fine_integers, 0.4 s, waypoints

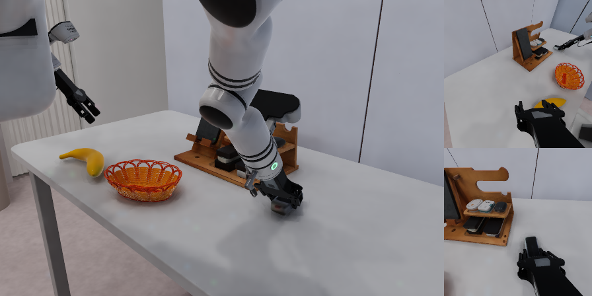R 397 -276 23, 63 10 -77, 15 -99 -1, 38. L 293 252 119, 44 -37 -82, -65 -76 0, 61. Camera -152 -612 371, 69 63 -35, 67 -74 0
39662,-27618,2253,-28943,-2188,-10450,3816,29251,25228,11867,26386,-9799,8326,6088

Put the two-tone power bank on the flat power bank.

39851,-23380,5253,-28940,-2262,-10535,2406,29167,25275,11808,26324,-9791,8340,6200
